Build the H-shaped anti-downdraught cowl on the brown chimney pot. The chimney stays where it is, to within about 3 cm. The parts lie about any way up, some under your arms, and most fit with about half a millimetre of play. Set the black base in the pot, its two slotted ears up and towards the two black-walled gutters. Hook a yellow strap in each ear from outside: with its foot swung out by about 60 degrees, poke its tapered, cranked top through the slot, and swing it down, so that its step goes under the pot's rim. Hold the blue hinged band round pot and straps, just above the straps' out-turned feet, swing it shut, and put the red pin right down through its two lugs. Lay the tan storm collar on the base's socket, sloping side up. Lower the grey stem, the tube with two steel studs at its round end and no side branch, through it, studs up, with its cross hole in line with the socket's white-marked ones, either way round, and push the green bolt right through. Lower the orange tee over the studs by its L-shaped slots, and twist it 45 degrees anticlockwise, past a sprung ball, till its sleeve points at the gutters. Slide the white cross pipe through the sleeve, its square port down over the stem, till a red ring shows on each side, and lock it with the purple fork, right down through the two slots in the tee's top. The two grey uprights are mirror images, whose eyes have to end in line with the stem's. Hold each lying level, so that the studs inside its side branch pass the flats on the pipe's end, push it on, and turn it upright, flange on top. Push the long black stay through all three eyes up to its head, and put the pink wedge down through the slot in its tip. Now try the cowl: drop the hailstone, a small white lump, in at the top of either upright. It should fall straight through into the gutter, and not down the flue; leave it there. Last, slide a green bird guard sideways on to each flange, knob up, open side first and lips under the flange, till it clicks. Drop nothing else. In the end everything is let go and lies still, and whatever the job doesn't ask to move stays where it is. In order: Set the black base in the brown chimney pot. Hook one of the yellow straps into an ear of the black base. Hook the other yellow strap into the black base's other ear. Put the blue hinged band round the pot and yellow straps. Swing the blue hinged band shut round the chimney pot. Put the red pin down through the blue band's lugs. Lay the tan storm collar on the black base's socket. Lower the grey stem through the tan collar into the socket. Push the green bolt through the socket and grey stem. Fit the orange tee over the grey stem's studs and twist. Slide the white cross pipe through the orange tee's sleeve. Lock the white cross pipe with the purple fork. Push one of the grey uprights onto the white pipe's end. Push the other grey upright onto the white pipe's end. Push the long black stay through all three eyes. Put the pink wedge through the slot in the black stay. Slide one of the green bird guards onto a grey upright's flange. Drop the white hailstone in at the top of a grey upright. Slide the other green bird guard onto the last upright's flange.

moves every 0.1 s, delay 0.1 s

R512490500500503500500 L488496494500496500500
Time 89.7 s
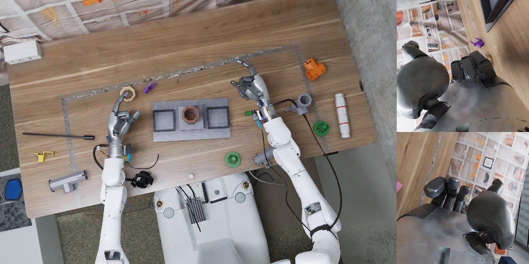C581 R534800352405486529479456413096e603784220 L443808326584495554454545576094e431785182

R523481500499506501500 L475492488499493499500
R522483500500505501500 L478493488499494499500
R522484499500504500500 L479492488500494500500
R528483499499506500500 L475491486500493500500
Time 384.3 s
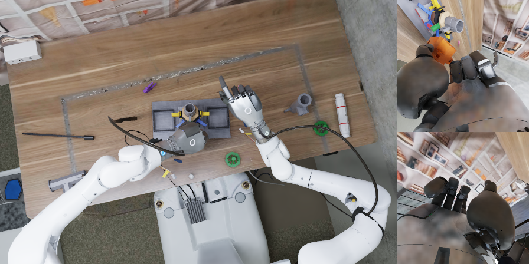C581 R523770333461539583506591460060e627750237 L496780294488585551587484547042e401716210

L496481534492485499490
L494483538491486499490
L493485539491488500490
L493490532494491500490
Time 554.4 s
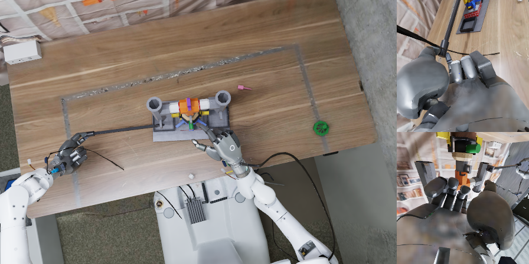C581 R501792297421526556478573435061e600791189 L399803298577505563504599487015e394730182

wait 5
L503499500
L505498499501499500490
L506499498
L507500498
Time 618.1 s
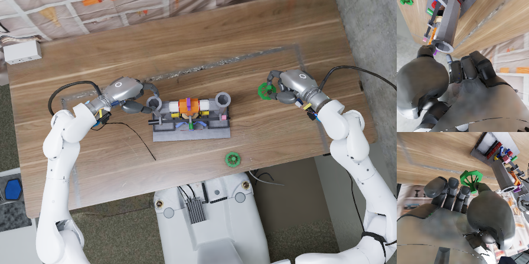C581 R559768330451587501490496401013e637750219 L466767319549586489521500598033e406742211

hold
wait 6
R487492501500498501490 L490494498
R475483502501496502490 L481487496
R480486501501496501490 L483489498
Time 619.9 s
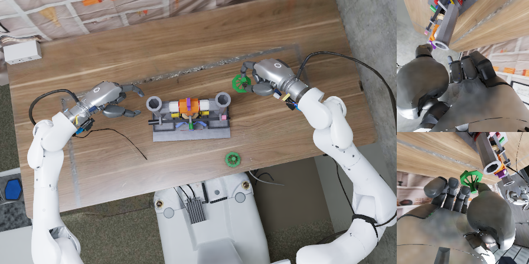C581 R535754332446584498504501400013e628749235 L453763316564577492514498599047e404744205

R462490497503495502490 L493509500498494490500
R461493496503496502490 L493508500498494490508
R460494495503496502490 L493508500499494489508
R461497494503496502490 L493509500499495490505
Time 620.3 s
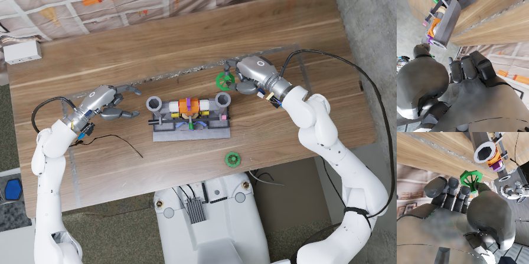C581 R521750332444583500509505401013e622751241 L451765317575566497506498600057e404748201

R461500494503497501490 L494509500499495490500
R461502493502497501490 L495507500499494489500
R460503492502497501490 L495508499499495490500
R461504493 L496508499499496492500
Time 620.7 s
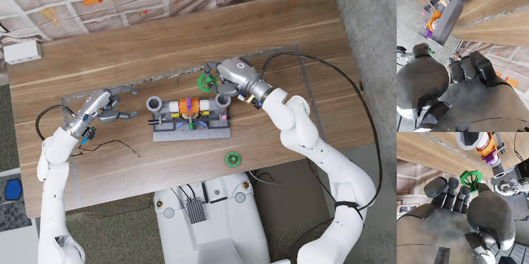C581 R507750331442582501512509401013e615753247 L449767317584554502498499600059e405752198

R460505492501499499490 L496505501499497493500
R461504492 L497505500499497494500
R460503492500499498490 L498504500500498497500
R460504494499500497490 L500502499
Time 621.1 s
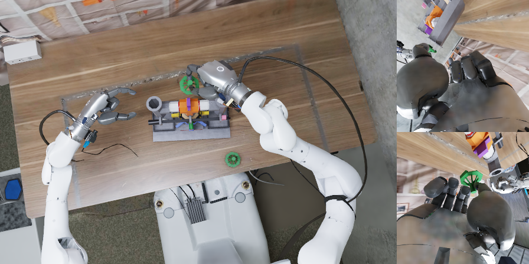C581 R493751329443582502512511401013e606754252 L448769317589546505494501600059e405755197

R461505493498500497490
R461505494497501496490
R460505495496503495490
R461504495497503495490
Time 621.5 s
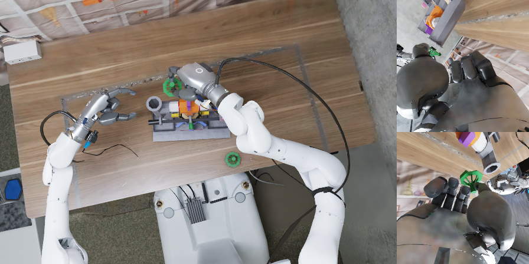C581 R479753328447585501509507401013e594752259 L448769317589546505494500600059e405755196

R475502495498501497490
R481505496498501497490
R483507499497503496490
R481507497497502496490
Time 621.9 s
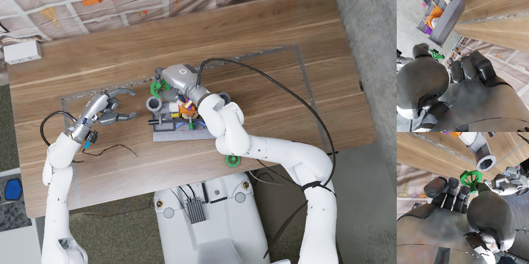C581 R469754327451587499506503400013e583748264 L448769317589546505494500600059e405755196

R484505498498502497490
R490504499
R494506499
R498508500
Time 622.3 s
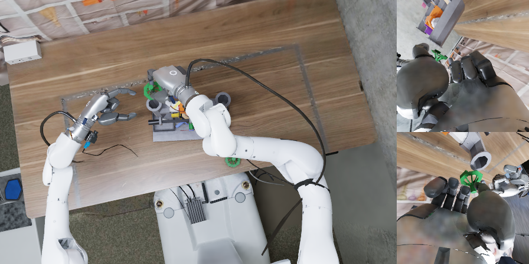C581 R464756327454589498504500400013e576745265 L448769317589546505494500600059e405755196

R500510499499500499490
R500511498
R500510499
R499509499
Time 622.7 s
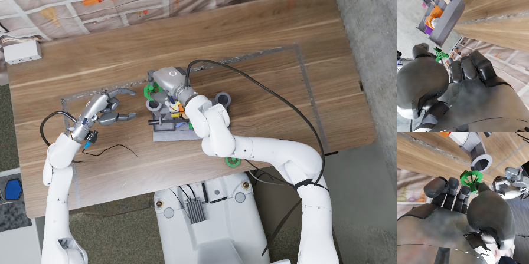C581 R464759327454589498503499400013e576746265 L448769317589546505494500600059e405755196

R499506499
R500503499
R500502499
R500502499
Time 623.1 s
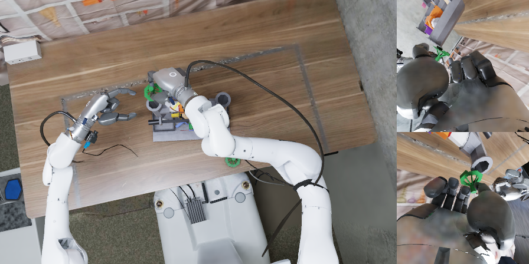C581 R464760327454589497503499400013e576746265 L448769317589546505494500600059e405755196

R500502499
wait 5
R499503500
R499506499500499499490
R499505498
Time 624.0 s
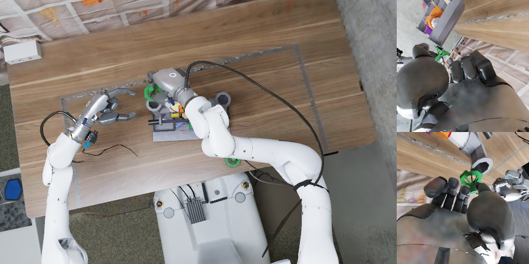C581 R464761326455589498504499400013e576747265 L448769317589546505494500600059e405755196

R500504498
R501503498
R501503497
R501501496
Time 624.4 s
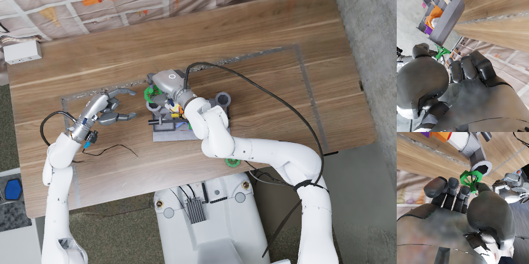C581 R463762326455589497504499400013e576747264 L448769317589546505494500600059e405755196

R501501495
R500501494
R500501494
R500501493
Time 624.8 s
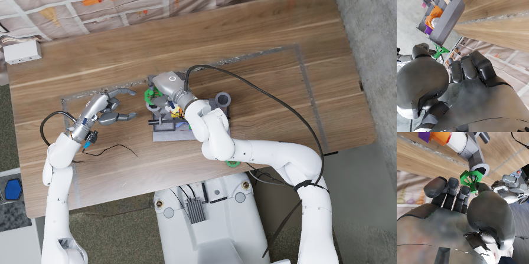C581 R464762324455589497504499400013e577748264 L448769317589546505494500600059e405755196

R501501496
R501501498
hold
hold
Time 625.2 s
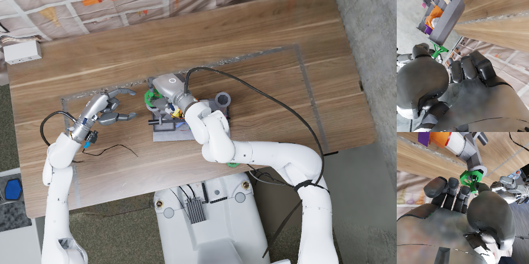C581 R464762323455589497504499400013e577748264 L448769317589546505494500600059e406756197

hold
L503505501500500494500
L506509501501500489500
L511517500500501484500
L511519500500500482500
L512521501500500481500
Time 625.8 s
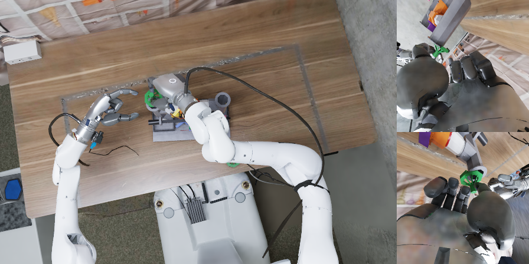C581 R464762323455589497504499400013e577748264 L450771317595530506494500600059e411762200

L512521500500500481500
L512519501501500482500
L510518502501500483500
L512512503500499488500
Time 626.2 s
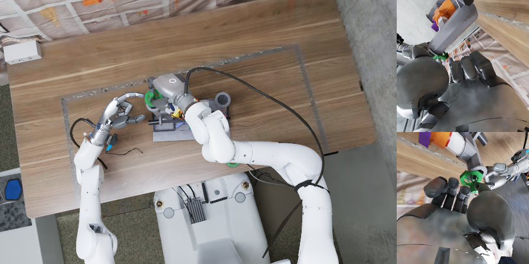C581 R464762323455589497504499400013e577748264 L455778317600504505495500600059e424771206

L513507504500499494500
L508501501500500497500
L510500501
L509499501
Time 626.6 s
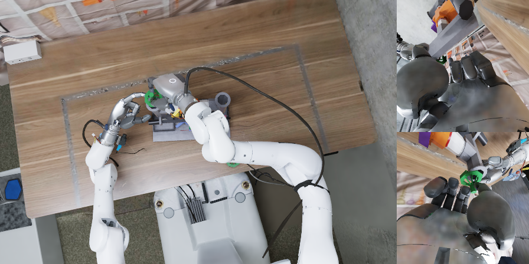C581 R464762323455589497504499400013e577748264 L459781318600495506494500600059e432774210

L511500499
L507500499
L506500499
L507500500
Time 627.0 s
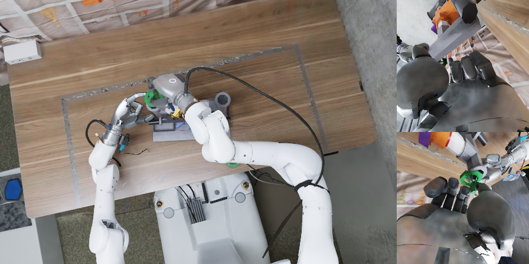C581 R464762323455589497504499400013e577748264 L462780318600495506494500600059e431775208

L509500500
L509500500
L506500500
L503500500
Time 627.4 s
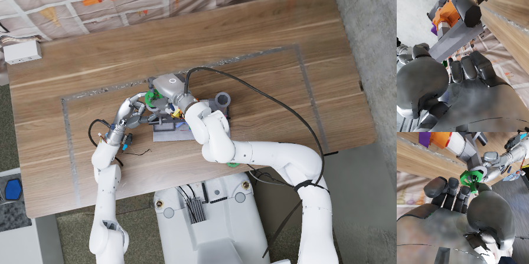C581 R464762323455589497504499400013e577748264 L464780318600495506494500600059e431775208

hold
hold
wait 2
L501500500501500500490
L501500500501500500490
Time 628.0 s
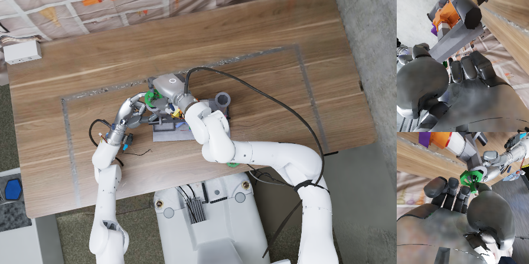C581 R464762323455589497504499400013e577748264 L465780318600495506494500600058e431775208

L500499500500500500495
hold
hold
hold
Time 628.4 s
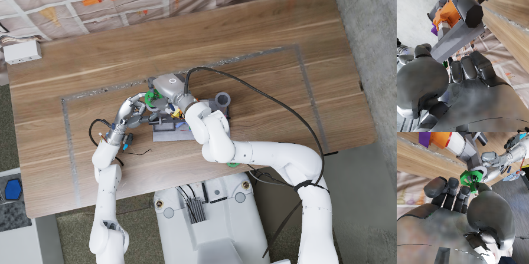C581 R464762323455589497504499400013e577748264 L465780318600495506494500600051e431775208

L500501500500500500490
L500501500500500500490
hold
hold
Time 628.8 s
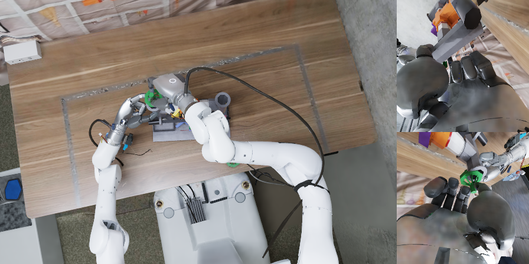C581 R464762323455589497504499400013e577748264 L465780318600495506494500600040e431775208

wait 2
L500499499500500500495
L500499498500500500495
L499500498500499500493
L500501498500499500495
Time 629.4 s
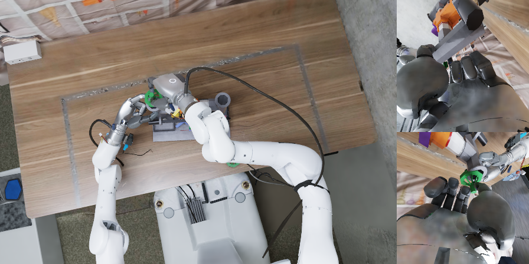C581 R464762323455589497504499400013e577748264 L465780318600495506494500600037e431776207

L500501498500500500495
L500501499500500500495
L500501499500500500505
hold
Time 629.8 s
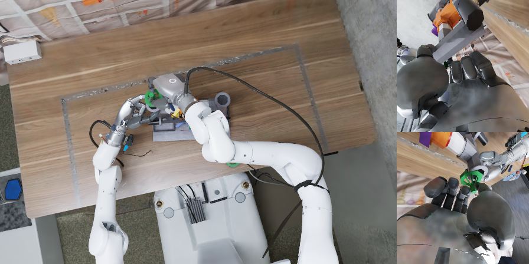C581 R464762322455589497505499400013e577748264 L465780317600495506494500600037e431776206

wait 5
R499500498501499500490
R498501497502498501490
R499501495
R500501494
R500501494
R500501493
